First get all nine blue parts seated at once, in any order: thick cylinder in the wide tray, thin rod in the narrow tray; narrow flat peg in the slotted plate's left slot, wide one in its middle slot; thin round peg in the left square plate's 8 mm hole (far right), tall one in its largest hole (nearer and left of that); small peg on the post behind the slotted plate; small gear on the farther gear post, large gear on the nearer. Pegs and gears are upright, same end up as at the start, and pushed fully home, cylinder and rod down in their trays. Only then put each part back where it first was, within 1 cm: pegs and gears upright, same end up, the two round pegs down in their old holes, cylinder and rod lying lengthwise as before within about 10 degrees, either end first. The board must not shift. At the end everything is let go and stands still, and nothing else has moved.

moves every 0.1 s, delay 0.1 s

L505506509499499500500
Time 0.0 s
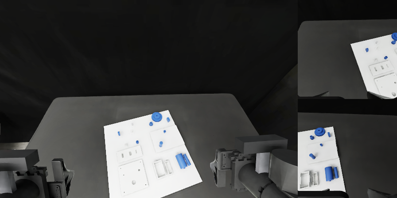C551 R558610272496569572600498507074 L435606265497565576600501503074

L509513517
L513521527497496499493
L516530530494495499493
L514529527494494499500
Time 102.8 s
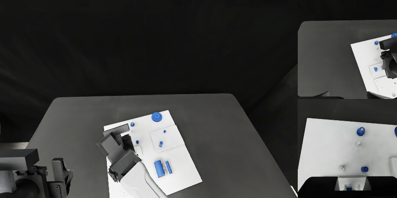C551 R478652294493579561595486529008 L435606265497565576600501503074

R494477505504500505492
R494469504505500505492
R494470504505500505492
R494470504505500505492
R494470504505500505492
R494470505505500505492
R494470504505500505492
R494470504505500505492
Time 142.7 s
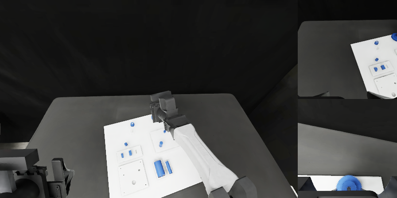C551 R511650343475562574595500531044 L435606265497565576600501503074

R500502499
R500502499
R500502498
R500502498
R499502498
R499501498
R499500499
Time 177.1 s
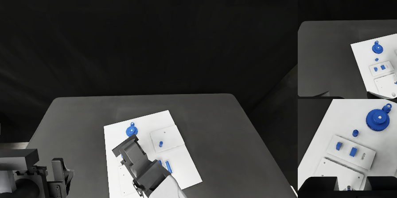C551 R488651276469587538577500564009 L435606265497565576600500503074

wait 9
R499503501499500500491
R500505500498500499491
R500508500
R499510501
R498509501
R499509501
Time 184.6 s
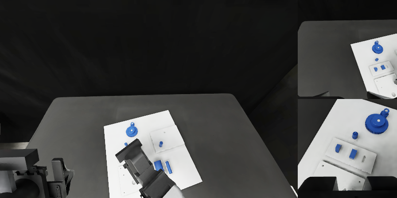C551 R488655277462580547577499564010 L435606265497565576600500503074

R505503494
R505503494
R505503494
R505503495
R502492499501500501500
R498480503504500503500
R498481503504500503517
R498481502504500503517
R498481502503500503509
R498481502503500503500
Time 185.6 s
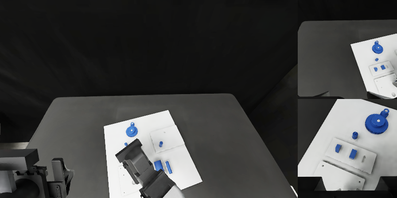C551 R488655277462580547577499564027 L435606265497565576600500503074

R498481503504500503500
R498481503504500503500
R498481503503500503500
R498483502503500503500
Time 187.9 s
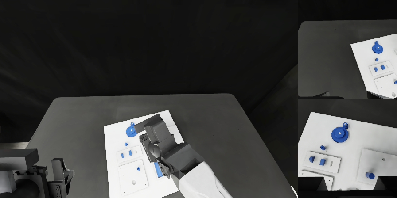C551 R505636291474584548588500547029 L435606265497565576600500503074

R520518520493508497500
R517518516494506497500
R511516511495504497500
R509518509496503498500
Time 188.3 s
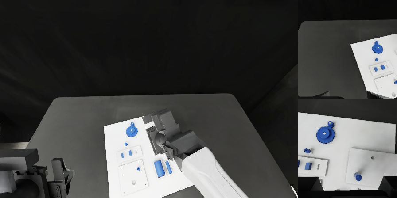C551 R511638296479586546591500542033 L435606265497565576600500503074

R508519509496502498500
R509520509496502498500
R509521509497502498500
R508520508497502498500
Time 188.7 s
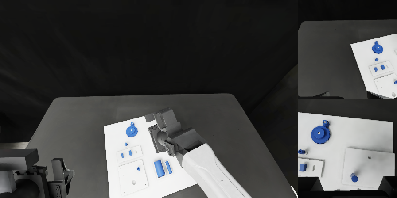C551 R513640297480587545592500540033 L435606265497565576600500503074

R507520508497501498500
R508522508497501498500
R507520508497501498500
R505518506497500499500
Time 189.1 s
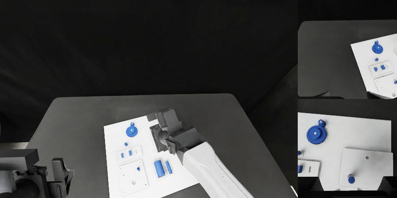C551 R514641299481587546592500539033 L435606265497565576600500503074

R503517504497500499500
R502516504497500499500
R502516504497500499500
R502516504497500499500
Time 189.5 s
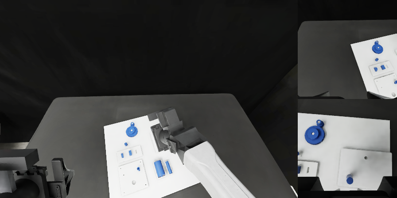C551 R515642299481587545592500538033 L435606265497565576600500503074

R502513503
R501506503
R499499503
R498497502
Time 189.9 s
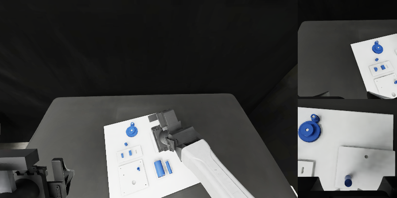C551 R515645299482589543592500538033 L435606265497565576600500503074

R499498501
hold
hold
R496502507501499500500
R492504512502499500500
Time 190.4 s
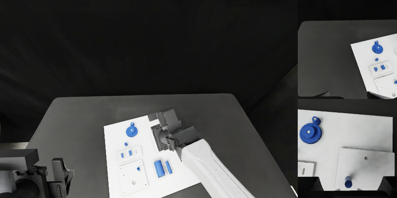C551 R515645300482588544592500538033 L435606265497565576600500503074

R493505511
R495510505
R496512501
R497512500
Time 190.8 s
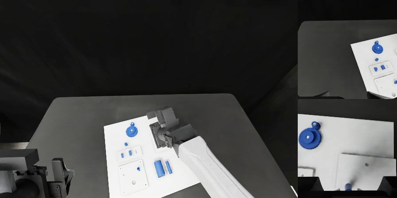C551 R513646304481587546592500539033 L435606265497565576600500503074

R498513497
R500515493
R501518490496499498500
R503521487495499498500
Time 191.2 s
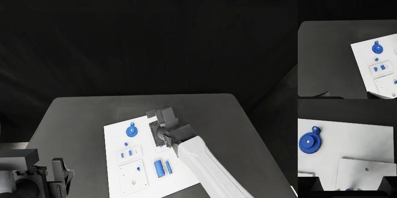C551 R513647306480585548592500539033 L435606265497565576600500503074

R503523485494499497500
R503521486494500497500
R502517488495500498500
R502516488495500498500
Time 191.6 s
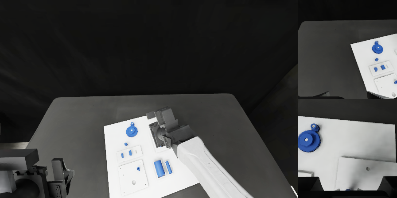C551 R513648305480586547592500539033 L435606265497565576600500503074

R502515488495500498500
R502515488495500498500
R502515488495500498500
R502513490496500498500
R501508493
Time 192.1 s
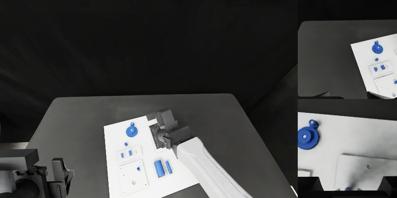C551 R514651304481588544592500539033 L435606265497565576600500503074

R501503497
R500501499
hold
hold
R501500499500500500467
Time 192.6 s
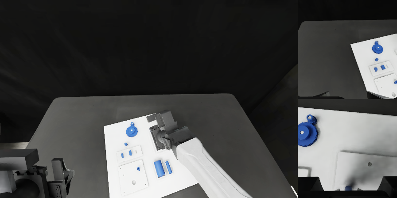C551 R514652303481588544592500539033 L435606265497565576600500503074

R501500499500500500467
R500500500500500500482
R500500500500500500488
R501500500500500500488
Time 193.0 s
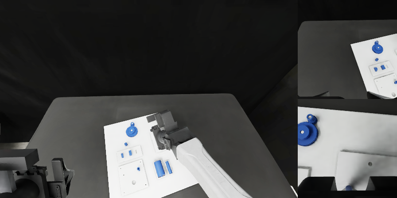C551 R514652303481588543592500539012 L435606265497565576600500503074

R500499500500500500488
R500493501501500500490
R500487502503500501490
R499480502504500502490
R499474503506500502490
R499468503507500503490
R499463503508500503490
R498464504508500503490
R498466504507500503490
R499471504506500503490
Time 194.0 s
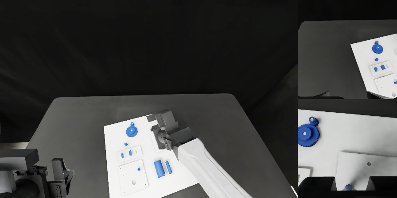C551 R514650303481587545592500539012 L435606265497565576600500503074

R499473504506500502490
R498473503506500502490
R499473503506500502490
R499475504505500502490
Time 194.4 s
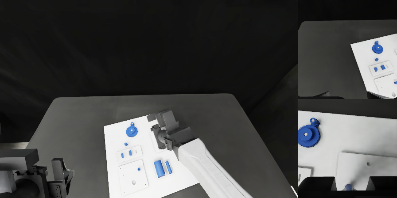C551 R514648303480586546592500539012 L435606265497565576600500503074

R499483503504500502490
R499493502
R499499502
hold
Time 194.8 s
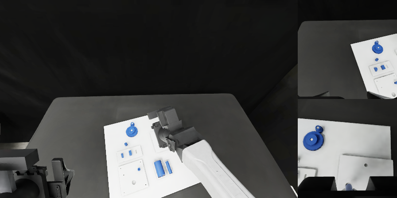C551 R514643303479585549592500539012 L435606265497565576600500503074

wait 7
R496490497
R492479492
R485473483499497499490
R478469477499494498490
R473472472499490498490
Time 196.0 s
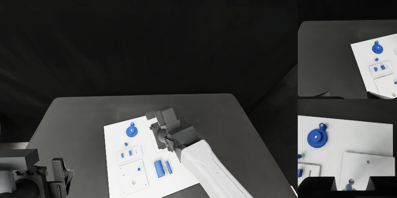C551 R510640298479587544591501542012 L435606265497565576600500503074

R472478470499489498490
R479485475498490498490
R479490473497489497490
R477491471496487496490
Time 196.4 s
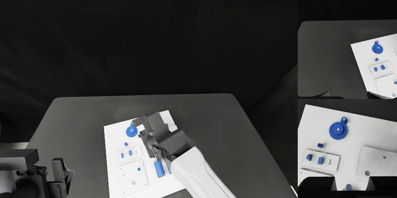C551 R502636289477589539586500551012 L435606265497565576600500503074

R478492473497487496490
R474494472497486497490
R475499469495486496490
R481501475496489497490
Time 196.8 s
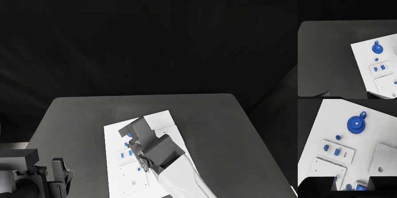C551 R495634279477592532579499562012 L435606265497565576600500503074

R479509476496489498490
R480517474495490497490
R486518479495492497490
R488526479495494497490
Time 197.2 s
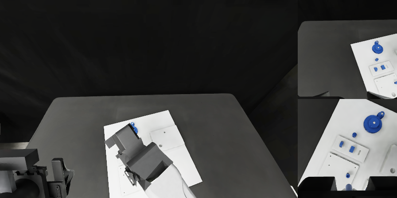C551 R487633273474592529573499569012 L435606265497565576600500503074

R492532481495497497490
R495535480494498496490
R496531480494499496490
R497528484495499497490
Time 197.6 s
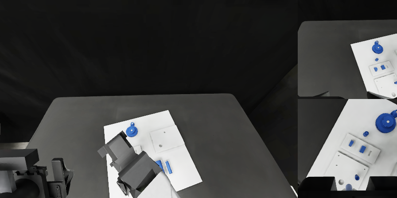C551 R484639269473593527570499571012 L435606265497565576600500503074

R500527487496500497490
R502526488496500496490
R503524488496500496490
R502522489496500496490
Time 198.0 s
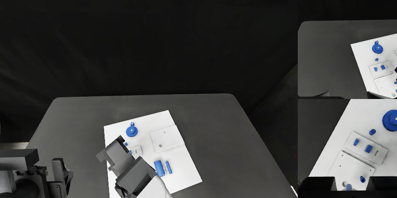C551 R483642268473593527570500571012 L435606265497565576600500503074

R502523488496500496490
R502523489496500496490
R504522489496500496490
R505520491496500496490
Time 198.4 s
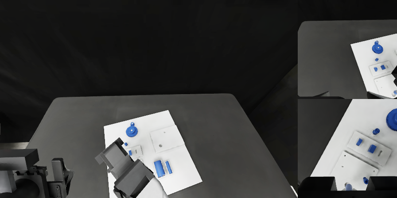C551 R482644267473593526570500571012 L435606265497565576600500503074

R506518492496500496490
R505517492496500496490
R505517492496500496490
R505517492496500496490
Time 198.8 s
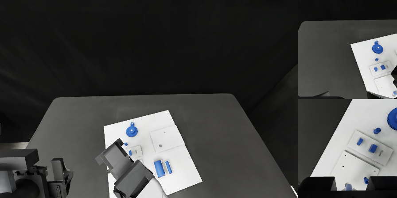C551 R482645266473593526570500571012 L435606265497565576600500503074

R504515493497500496490
R503512495497500497490
R502509497
R502506499
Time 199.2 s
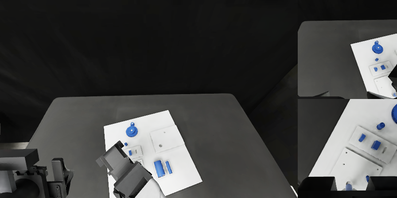C551 R482648265475594524570501571012 L435606265497565576600500503074

R502503500
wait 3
R502502500
R501504500
R501506500499500499490
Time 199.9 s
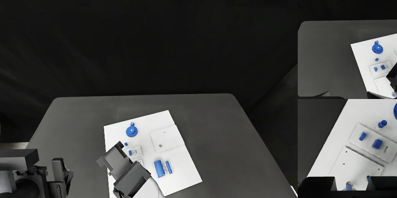C551 R483649264476594523570501571012 L435606265497565576600500503074

R501506500
R500504501
R500501501
hold
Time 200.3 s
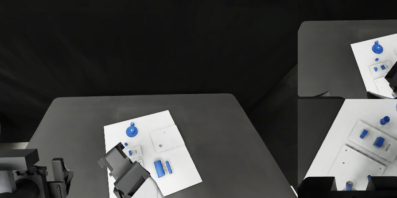C551 R483651264477595522570501571012 L435606265497565576600501503074

hold
R499501502
R499501502
hold
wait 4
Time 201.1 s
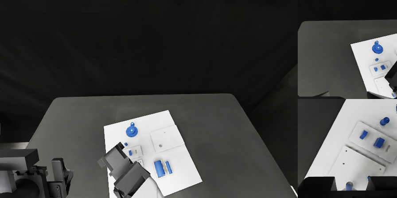C551 R483651264477595522570501571012 L435606265497565576600500503074

R500501501
R500501502500500499490
R498501504
R496501506
R494501507
R494500507
R497500503500500500490
R500496500502500502490
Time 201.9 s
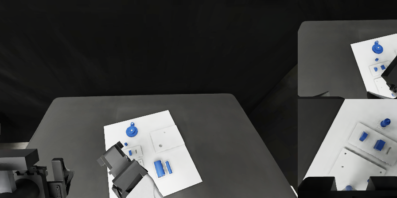C551 R482652265478595522570500571012 L435606265497565576600500503074

R500496500
R502497498504500504490
R503497497506500506490
R504497496507500507490
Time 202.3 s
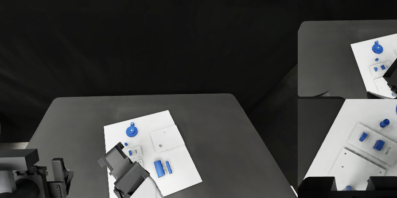C551 R482652265474593526570500571012 L435606265497565576600500503074

R505498495507500507490
R505499495505500506490
R505500495504500505490
R504499495
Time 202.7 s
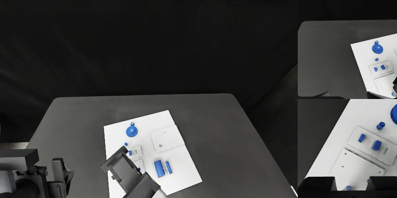C551 R483652265467588533570500571012 L435606265497565576600500503074

R504500495
R503499496
R503499496
R503499495
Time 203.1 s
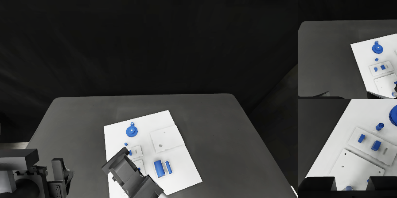C551 R483652265466587534570500571012 L435606265497565576600500503074

R503499495
R503499496
R503499496
R501493498501500501490
R498486501502500502490
R498487501502500502521
R498487501502500502521
R499487501502500502519
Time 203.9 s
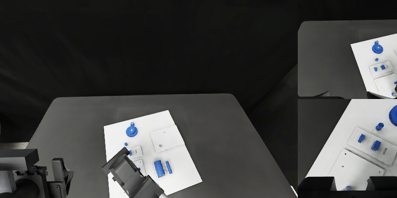C551 R483652265466587534570500571034 L435606265497565576600500503074

R499486502502500502500
R498486502502500503500
R497485502502500503500
R497485502503500503500
R497486503503500503500
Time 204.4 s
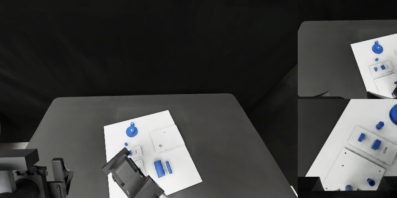C551 R483652264466587534570500571032 L435606265497565576600500503074

R498488503502500502500
R498494502
R498498501
R498498502
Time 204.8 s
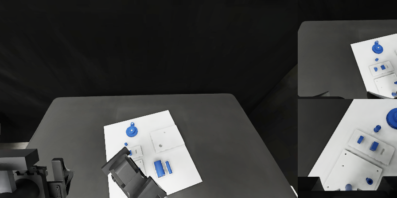C551 R483649265464586535570500571032 L435606265497565576600500503074

R498498502
R498498502
R498498502
R498498502
R498499502
R499500502
R499501501
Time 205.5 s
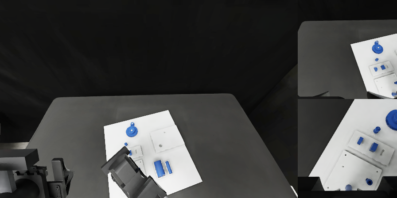C551 R483649265464586536570500571032 L435606265497565576600500503074

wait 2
R500502500
R500502500
R501502500
R501502500
R500502499
R500502499
R501502500
R501502500
R500502499
R500502499
R500495500501500501500
R499488501502500502500
R499478501504500504500
R498469502506500506500
R503462507506501506500
R509460512505502505500
R513470516504503505500
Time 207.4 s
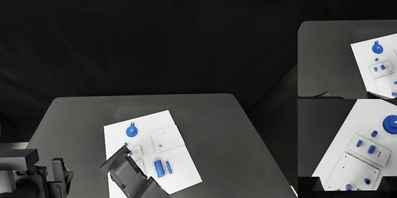C551 R483643266462585538571500571032 L435606265497565576600500503074

R516480520504504504500
R515495516504504503495
R510502511504503504495
R508509507503503503500
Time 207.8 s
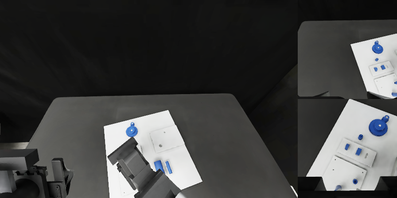C551 R486640273461581544575500566025 L435606265497565576600500503074

R512512499
R511511498
R509511499
R509512498
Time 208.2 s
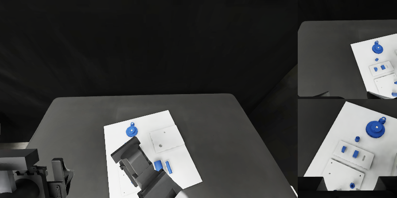C551 R487644274462581545576500565027 L435606265497565576600500503074

R509513498499502500500
R508513498
R508514498
R508516497
